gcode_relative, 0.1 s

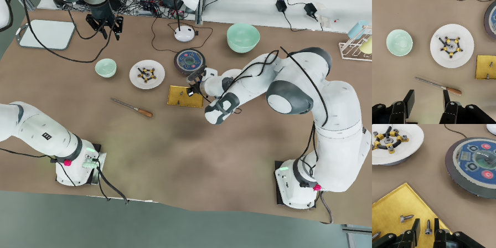R 427 13 43, 42 48 -77, 75 -66 0, 25. L 422 352 384, 0 0 -100, 2 -100 0, 46. Camera -230 -12 1044, 40 3 -92, 9 -100 1

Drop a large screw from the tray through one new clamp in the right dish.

T1 G91 G1 X0.0 Y0.0 Z0.0 A0.0 B0.0 C0.0 S24.9
T2 G91 G1 X0.0 Y0.0 Z0.0 A0.0 B0.0 C0.0 S45.4
